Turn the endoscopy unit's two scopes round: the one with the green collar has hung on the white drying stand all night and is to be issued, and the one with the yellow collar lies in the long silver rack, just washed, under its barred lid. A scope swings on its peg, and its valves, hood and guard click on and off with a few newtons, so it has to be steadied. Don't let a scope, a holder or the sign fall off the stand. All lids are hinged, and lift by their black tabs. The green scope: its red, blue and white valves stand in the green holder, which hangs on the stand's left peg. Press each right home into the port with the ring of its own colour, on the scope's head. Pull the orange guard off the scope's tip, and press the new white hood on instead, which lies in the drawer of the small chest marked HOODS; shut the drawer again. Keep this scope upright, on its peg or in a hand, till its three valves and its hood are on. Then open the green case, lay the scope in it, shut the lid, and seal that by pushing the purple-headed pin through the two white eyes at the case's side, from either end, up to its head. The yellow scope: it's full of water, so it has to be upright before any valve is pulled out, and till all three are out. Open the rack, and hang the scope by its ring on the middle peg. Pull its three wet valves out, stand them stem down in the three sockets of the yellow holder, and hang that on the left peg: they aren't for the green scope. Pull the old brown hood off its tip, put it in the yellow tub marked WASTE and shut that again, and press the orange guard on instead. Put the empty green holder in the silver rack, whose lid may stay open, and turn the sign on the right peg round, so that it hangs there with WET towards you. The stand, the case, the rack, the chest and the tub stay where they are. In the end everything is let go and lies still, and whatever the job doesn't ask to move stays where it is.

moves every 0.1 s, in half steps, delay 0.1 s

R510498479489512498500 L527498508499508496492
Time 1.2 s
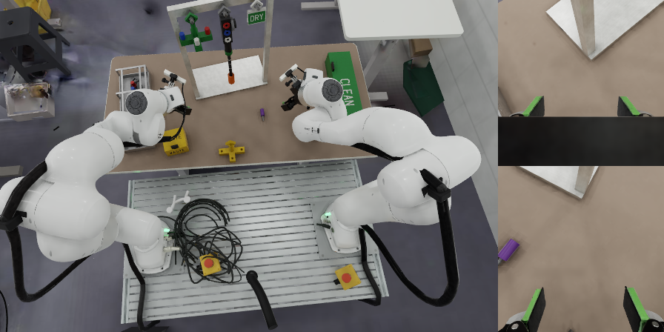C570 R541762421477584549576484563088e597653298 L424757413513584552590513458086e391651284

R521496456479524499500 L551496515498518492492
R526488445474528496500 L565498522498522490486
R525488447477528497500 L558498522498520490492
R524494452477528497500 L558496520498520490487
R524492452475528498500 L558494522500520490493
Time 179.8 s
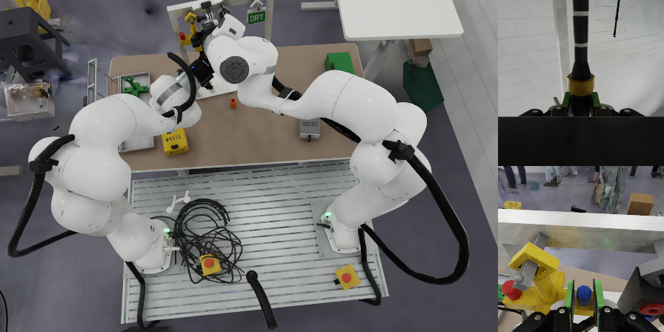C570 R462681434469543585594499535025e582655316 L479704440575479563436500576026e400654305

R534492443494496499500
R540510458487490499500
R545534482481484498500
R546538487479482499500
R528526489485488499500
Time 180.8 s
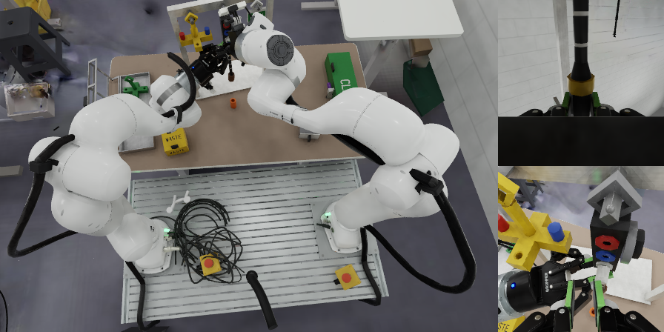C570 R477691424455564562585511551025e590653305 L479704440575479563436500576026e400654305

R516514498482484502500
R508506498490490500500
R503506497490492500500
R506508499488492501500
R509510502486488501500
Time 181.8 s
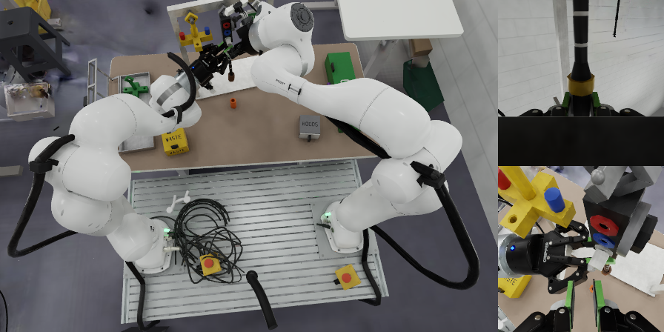C570 R481695423445574539553495584025e592653308 L479704440575479563436500576026e400654305

R501500506553428463500
R501502504553428463500
R499502504555428463500
R501500504555428463500
R500500502553428463500
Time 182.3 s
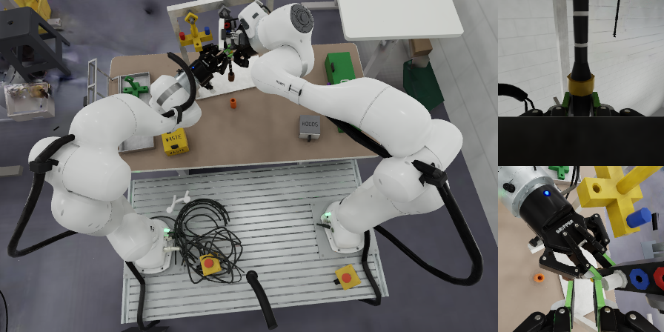C570 R481695424445574539486445583025e593653308 L479704440575479563436500576026e400654305

R502500502553426463500
R502500502553426461500
R502500502555426461500
R500500502553426463500
R500500502553428463500
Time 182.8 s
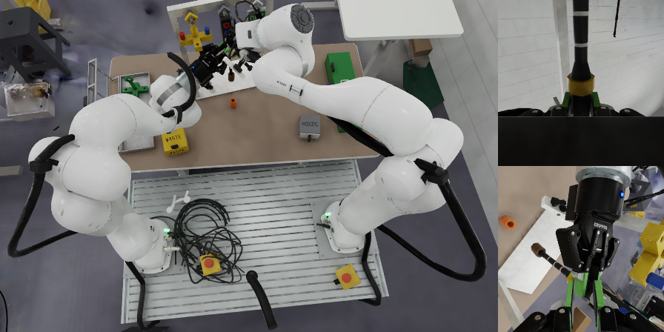C570 R481695424445575537421439506025e594653309 L479704440575479563436500576026e400654305

R500500502553426463500
R500500500530460481500
R502500502505492497500
hold
hold
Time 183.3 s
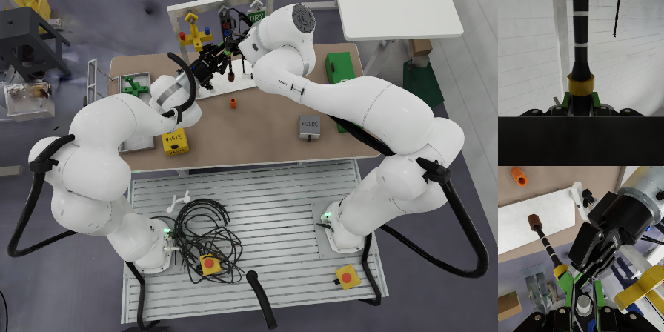C570 R481695424445575537417451475025e593653311 L479704440575479563436500576026e400654305

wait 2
R494498520
R490496537498502500500
R488498540
R491498525
R495498515
R496500517
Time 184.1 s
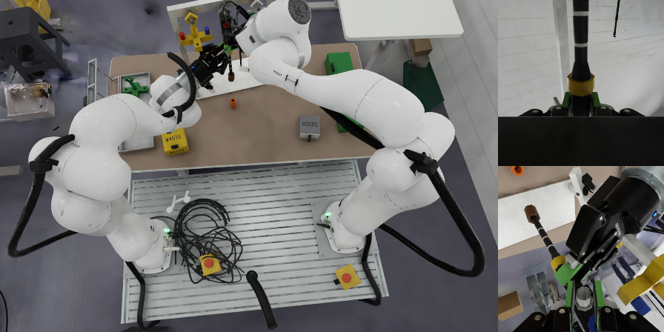C570 R479695431445575537416450477025e590654314 L479704440575479563436500576026e400654305

R495502515500500500476
R495502505500500500476
R498498498500500500478
R500500500500500500483
R500500500500500500483
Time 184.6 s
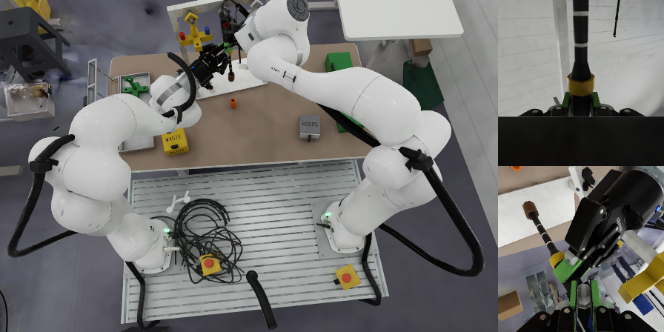C570 R479695433445575537416450477017e589654314 L479704440575479563436500576026e400654305

R500500500500500500483
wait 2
R503500493
R503500487
R506500480
R507500478
R509500469
R512502460
R508502472475534518490
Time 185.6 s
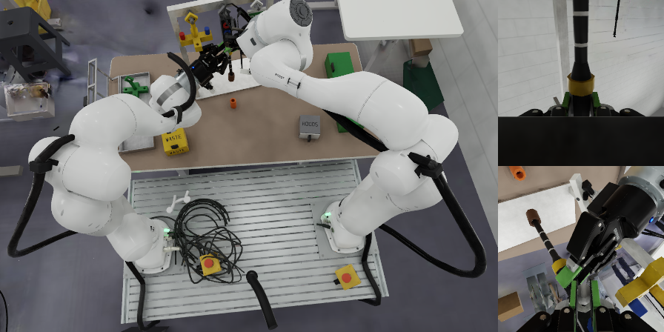C570 R480695425445575537416450476017e592653311 L479704440575479563436500576026e400654305

R503502493450568534490
R497500507447574537490 L500500500498500500534
R494500501447574537490 L500500500500500500534
R498500500447576539490 L502500500500500500533
R500500500445576539490 L502488502502502500525
